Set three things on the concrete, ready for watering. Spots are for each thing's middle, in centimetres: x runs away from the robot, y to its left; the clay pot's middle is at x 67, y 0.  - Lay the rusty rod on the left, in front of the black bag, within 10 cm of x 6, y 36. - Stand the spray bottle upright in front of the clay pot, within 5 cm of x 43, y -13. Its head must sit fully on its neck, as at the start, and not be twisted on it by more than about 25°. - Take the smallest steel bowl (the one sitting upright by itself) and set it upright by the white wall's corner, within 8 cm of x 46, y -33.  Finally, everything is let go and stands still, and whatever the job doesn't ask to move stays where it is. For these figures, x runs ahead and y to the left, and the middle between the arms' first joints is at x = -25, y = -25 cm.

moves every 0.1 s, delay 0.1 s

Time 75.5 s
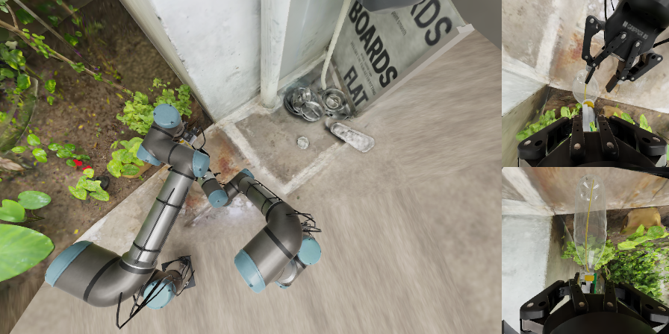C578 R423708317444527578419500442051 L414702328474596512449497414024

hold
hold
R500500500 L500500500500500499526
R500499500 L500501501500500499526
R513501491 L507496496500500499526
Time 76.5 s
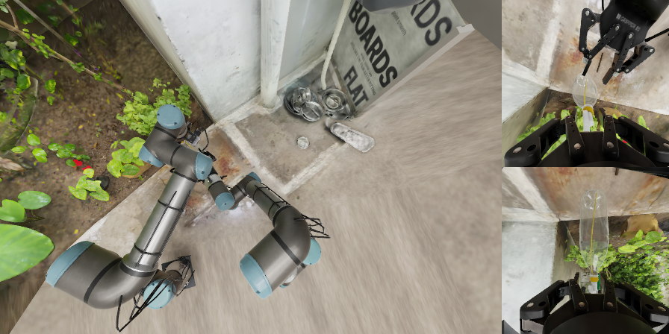C578 R433711313445531577419500442051 L419700325474596511449496414049

R605537513481503492500 L529533460498505495500
R608539518480503493500 L521549461498506494500
R609540520479503493500 L512560464498507494500
R609540521478504494500 L506567466498507493500
R609540522478504495495 L502570468497507493500
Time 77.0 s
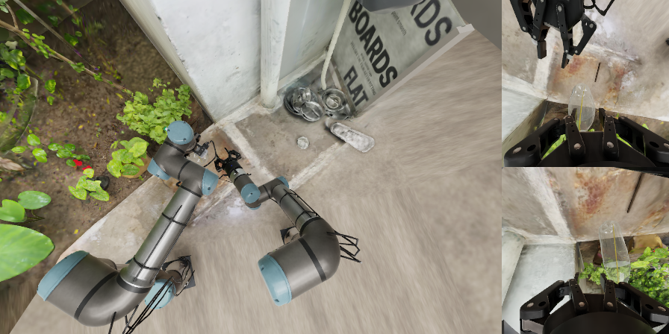C578 R464722318450550571417496445051 L427710314479597510445497417050

R609540522478504496495 L500572469497507493500
R609540522478504497494 L498572470497507494500
R609539522478504497490 L497573470497507494500
R609539522477505498500 L497573470497507494500
R609539522477505499500 L497573470497507494500
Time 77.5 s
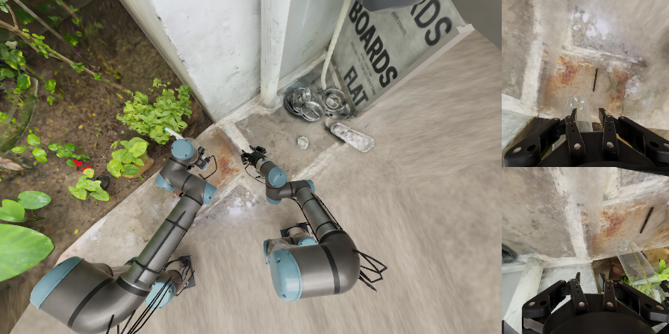C578 R494733325456566561414489449046 L428730306486599508439497421050

R608539522477506500500 L497573470497507494500
R608538523477506500500 L497574471496507494500
R608538523477506501500 L497574471496507494500
R609539523477506502500 L497573472496507494500
R609539523477506502500 L497572473497506495500
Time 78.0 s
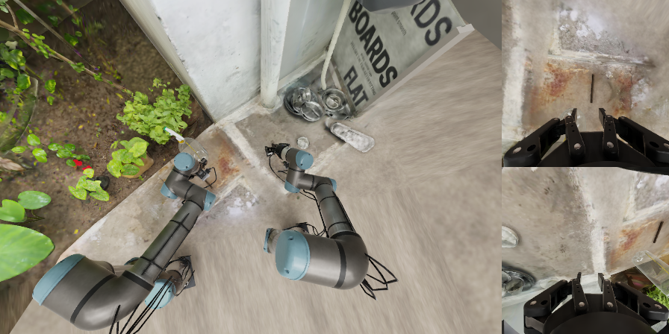C578 R530747333460581543411478459041 L427754296493600504433498426050

R609539523477507503500 L497570474497506495500
R609539523477507504500 L497567477497505496500
R609539523477508504500 L497565479497505496500
R609539523477508505500 L498560483498504497500
R609540523477508505500 L498556486498503497500
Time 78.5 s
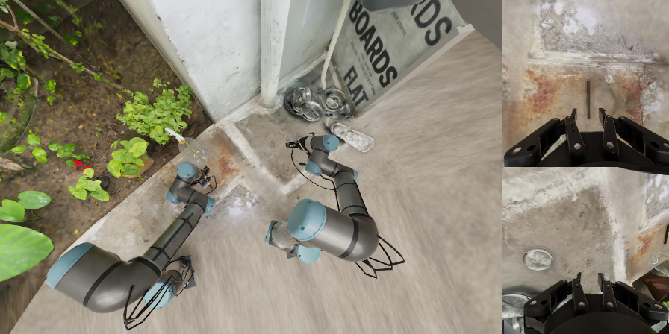C578 R562759340460588526410467473041 L426775289498600501429499430050

R607541522477509506500 L499547490499502498500
R606542522477509506500 L499539493
R596547521479509506500 L499527496
R586552520480509506500 L500517498
R561552515485507505500 L500509499
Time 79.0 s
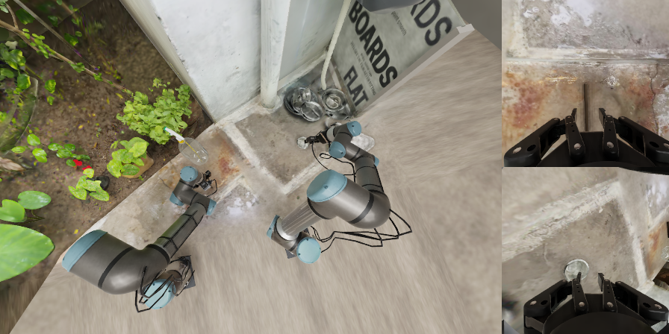C578 R594771348457590508410457490041 L426788286499600500427499432050

R539551511489505504500 L500504500
R521538506493503503500
R510525503496502502500
R505514501
R502507500
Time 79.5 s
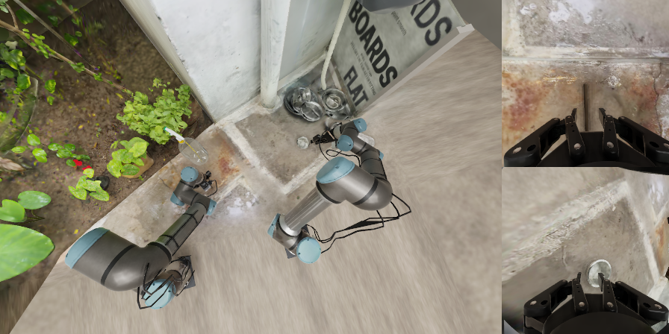C578 R605784351453588500412453499041 L425790286500600500427500432050

R502504500
R501502500
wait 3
R496509504 L502505500
R490517508 L504510500500499500500
R486524508 L505515500
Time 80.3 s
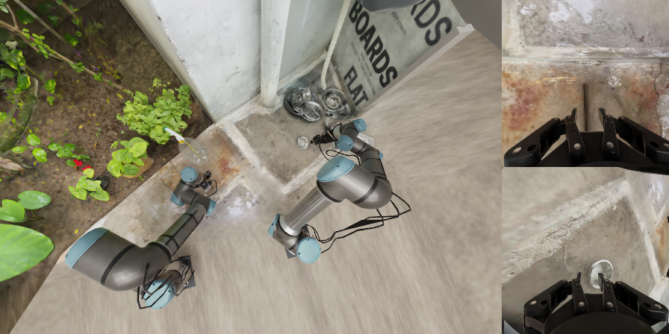C578 R606785351453588500412453500041 L425790286500600500427500432050

R483528507 L505518500
R484526505 L504517500
R486524502 L502515500
R489517501500500500460 L501510500500499500460
R493511500500500500460 L501507500500499500460
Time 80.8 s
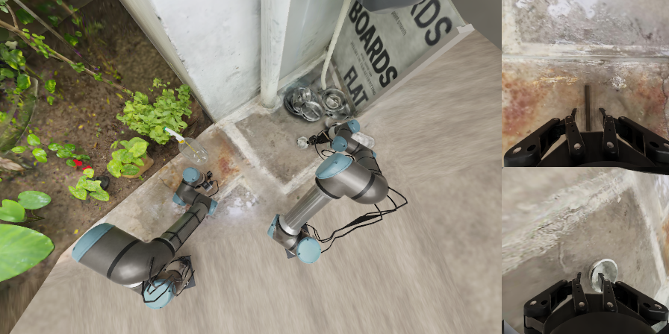C578 R602793353453588500412453500041 L426794286500600500428500431050

R495506500500500500460 L501504499500499500460
R497503500 L501503499
R498502500500499500475 L501502499500500500461
R499501500500499500490 L501501499500500500476
L501501499500500500489
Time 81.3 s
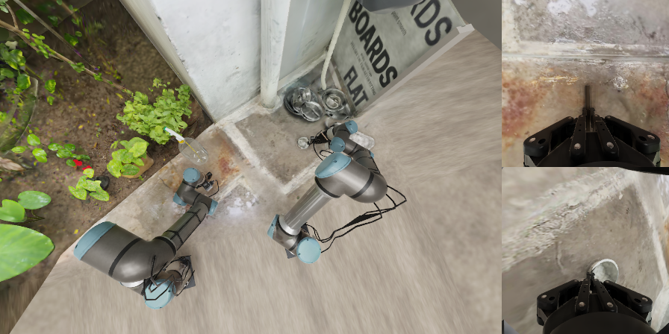C578 R600795353453588500412453500003 L427795286500600500428500430010

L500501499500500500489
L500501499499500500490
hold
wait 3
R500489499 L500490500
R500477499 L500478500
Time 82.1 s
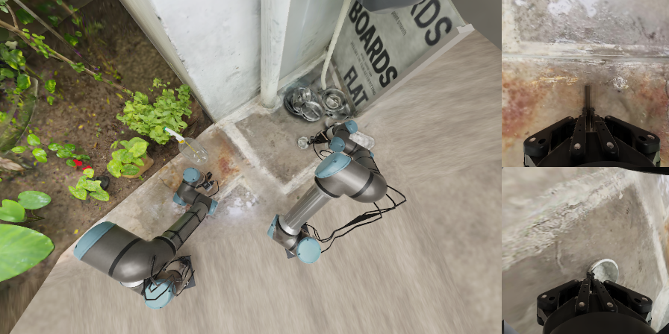C578 R600795353453588500412453500003 L427795286500600500428500430010

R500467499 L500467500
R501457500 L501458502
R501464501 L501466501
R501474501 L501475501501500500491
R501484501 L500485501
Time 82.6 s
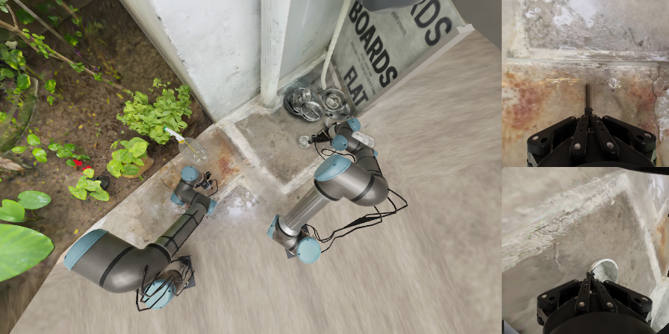C578 R600787353453588500412453500003 L427787286500600499428499430001

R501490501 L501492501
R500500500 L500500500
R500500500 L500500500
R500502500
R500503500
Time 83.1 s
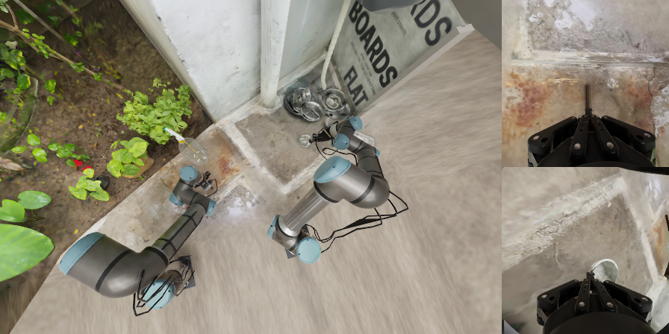C578 R600784353453588500412453500003 L426785286500600499428499430000

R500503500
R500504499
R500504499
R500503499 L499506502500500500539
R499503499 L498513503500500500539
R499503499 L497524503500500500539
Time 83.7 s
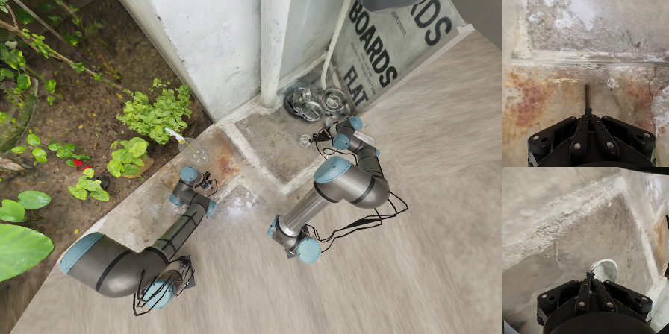C578 R600784353453588500412453499003 L426786286500600499428500430000

R500503499 L496532504500500500539
R500503499 L496532503500500500527
R500503499 L497530502500500500513
R500503499 L497522501500500500461
R500503499 L498514500500500500461
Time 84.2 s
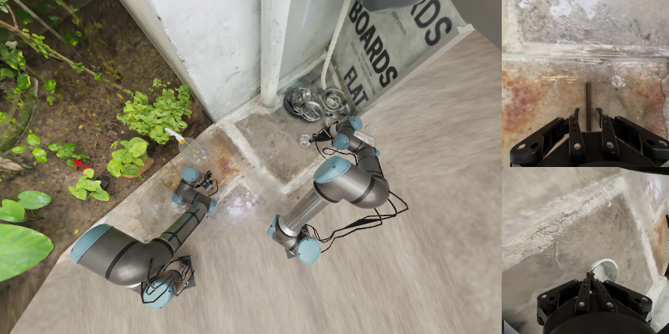C578 R600784353453588500412453499003 L426794287500600500428500430039

R500503499 L499508500500500500461
R499503499 L499504500
L499502500500500500472
L499502500500500500486
L499501500500500500489
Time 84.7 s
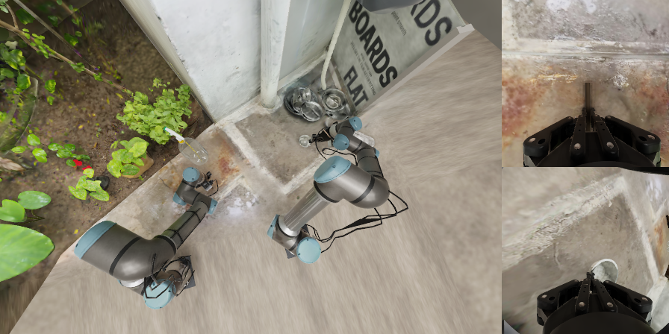C578 R600784353453588500412453499003 L426796287500600500428500430011

L499501500500500500489
L499501499499500500489
L499501499
L499501499
L499501499
L499501499
L499501499
L499501499
L499501499
L499501499
L499501499
L499501499
L499501499
L499501499
L499501499
L499501499
L499501499
L499501499
L499501499
L498490499
L498479499
L498468499
L499459500
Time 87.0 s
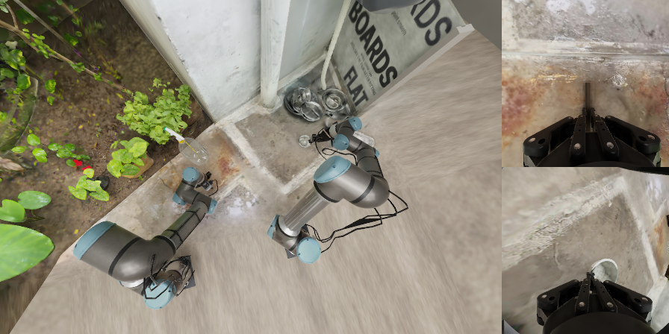C578 R600785353453588500412453500003 L425795286500600499428499430011

L500466500
L500476500
L500485500
L500492501
L500495501
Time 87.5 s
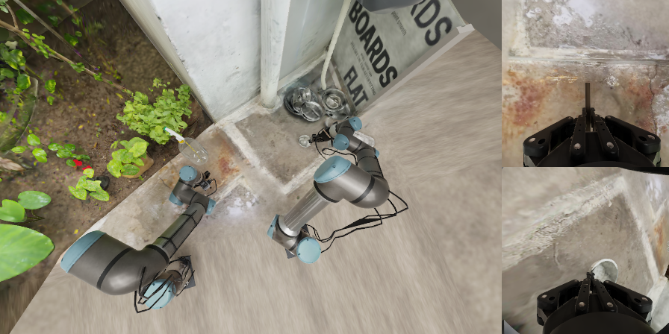C578 R600785353453588500412453500003 L425786286500600499428499430011

L500497501
L500497501
L500497501
L500498501
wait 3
R483499500 L486498491
R466498500 L472497481
R439498499 L450497465
R417497498 L433497453
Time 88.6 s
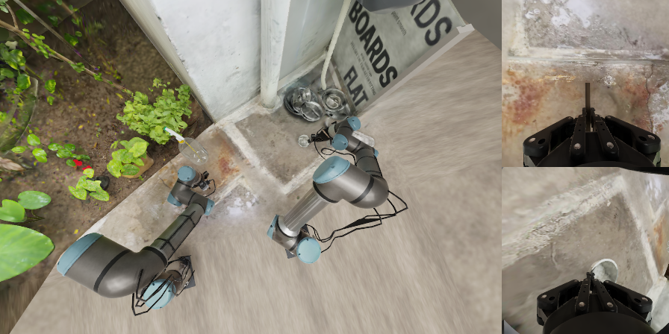C578 R597784353453588500412453499003 L422785285500600499428499430011

R401497497 L419498444
R390496497 L411498437
R385496496499500499498 L406498434
R382496496 L404498432
R380496496 L404498431
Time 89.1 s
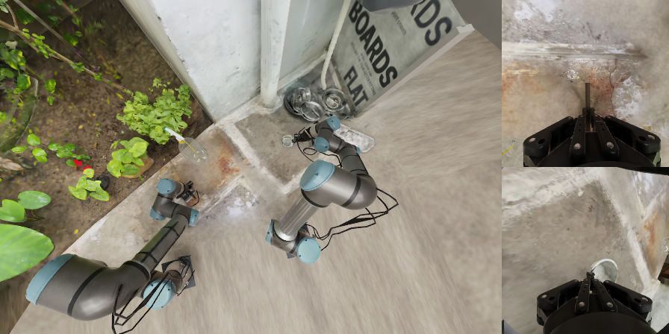C578 R568783353453588500412453499003 L399784268500600499428499430011

R380496496 L403498431
R379496495500501499498 L403498431
R380496495 L403498431
R379496495 L403498430
R379496495 L403498430
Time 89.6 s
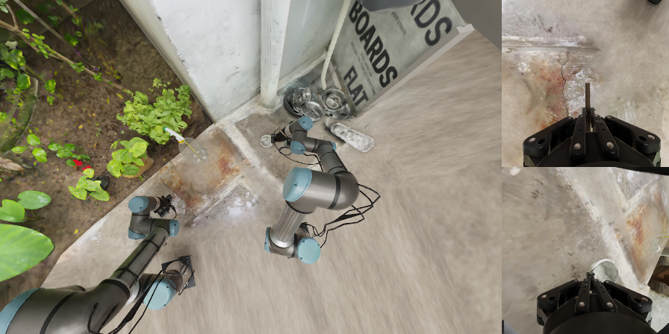C578 R532782352454589500411454500003 L369784248500600499428500430011

R379496495500500499498 L403498430
R379497496 L403498430
R380498496 L404499431
R381499496 L404499431
R392507496 L413507437
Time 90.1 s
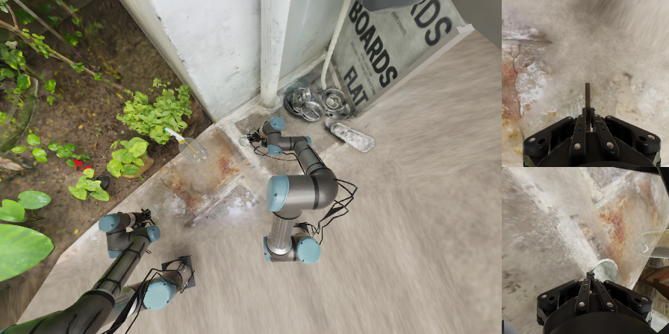C578 R496780351455589500411455500003 L340783228500600499428500430011

R402515496 L422515443
R426525496 L441525456
R447533497 L458532469
R467535497 L474533481
R482535498 L486533489
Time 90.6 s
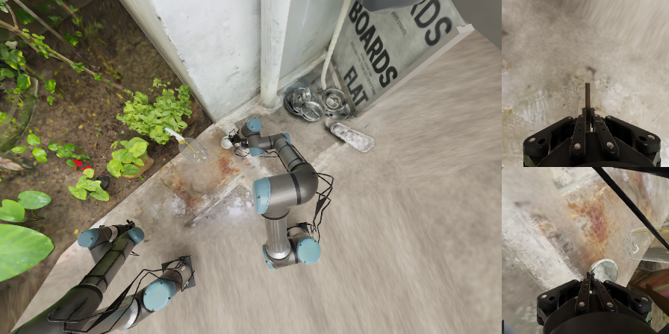C578 R469784350455589500411455500003 L319788212500600499428500430011

R491527499 L493524494
R496519499 L496516497
R498512499 L498509498
R499507499 L499505499
R500505499 L500503499
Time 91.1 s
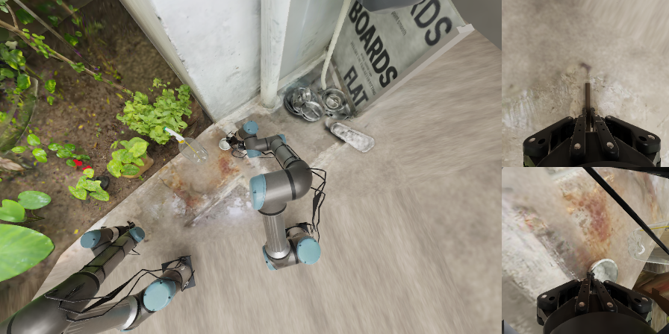C578 R466791350455589500411455500003 L316794210500600499428500430011

R500503499
R501502500
hold
R501501499500500499530 L500501499500500500521
R501500499500500499530 L501501499500500500521
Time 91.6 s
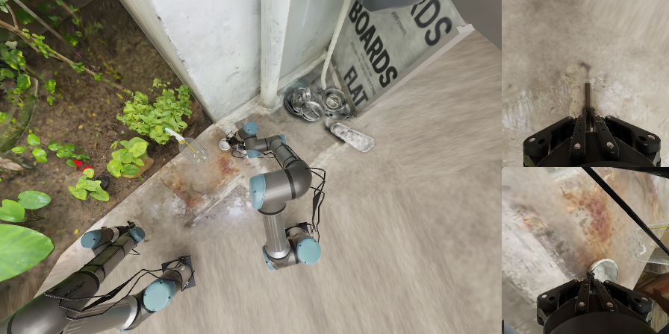C578 R465792350455589500411455500003 L316795210500600499428500430011

R508486499500500499530 L500484499501500500521
R515471499499500499530 L500467500501500500521
R519449499499500499516 L500445500500500500514
R521430500 L501428500
R518430500 L500429500
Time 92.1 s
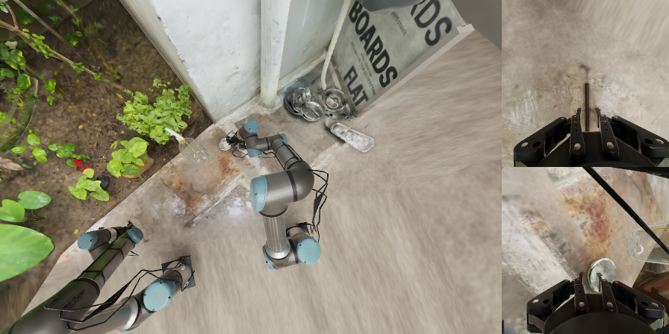C578 R468786349456590499410456500033 L316789210500600500428500430032

R515435500 L501434500
R511453500 L501453500
R507469500 L501469500
R504481501 L501483500
R503489501 L500491500
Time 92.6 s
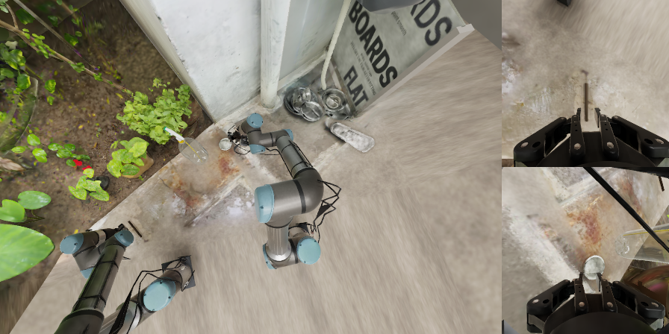C578 R472771349457590499410457500033 L316772210500600500428500430032

R502493501 L500495500
R501494501 L500497500
R501495501 L500498500
R501496501
R501497500
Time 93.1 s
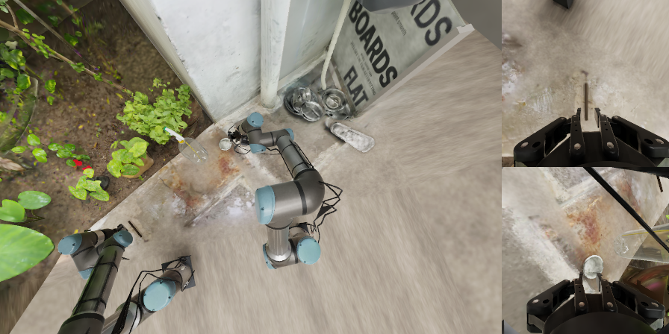C578 R472769349457590499410457500033 L316771210500600500428500430032

R501498500
R501498500
hold
hold
hold
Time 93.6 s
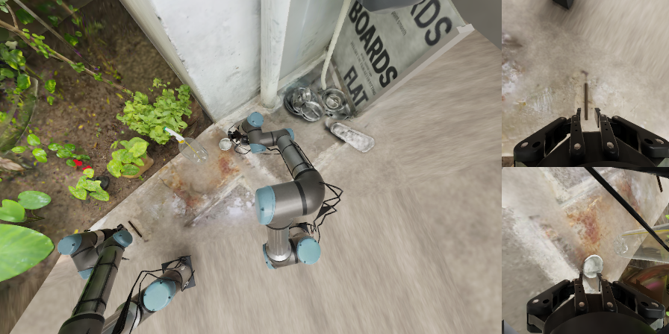C578 R472768350457590499410457500033 L316770210500600500428500430032

hold
hold
hold
hold
hold
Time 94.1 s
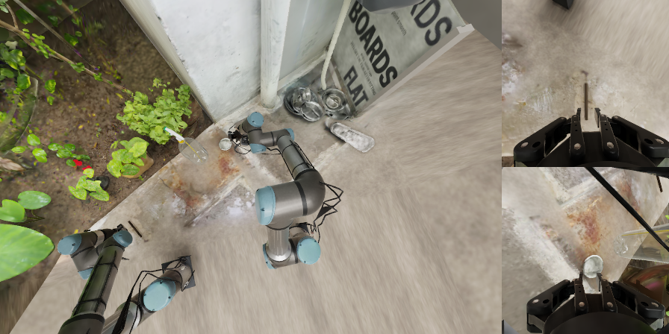C578 R472768349457590499410457500033 L316770210500600500428500430032

hold
hold
hold
hold
hold
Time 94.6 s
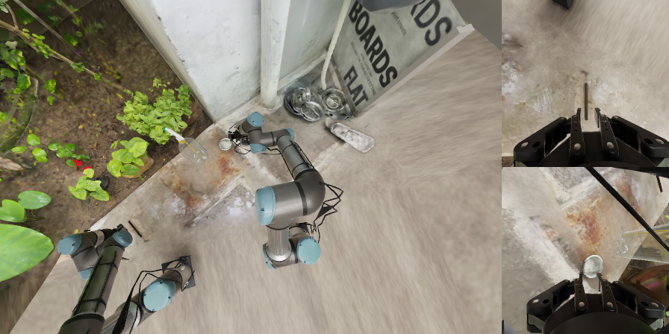C578 R472768349457590499410457500033 L316770210500600500428500430032

done
